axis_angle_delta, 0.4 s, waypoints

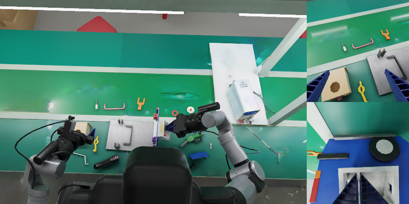R 371 -86 128, 4 66 -75, -100 5 -1, 5. L 339 317 229, 78 -22 -59, -27 -96 0, 103. Camera 30 -11 1227, 41 0 -91, 3 -100 1

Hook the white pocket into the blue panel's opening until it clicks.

right position: 0.0 1.1 -0.2; rotation: 0.70 -0.58 0.42 0.1; gripper: 0.0
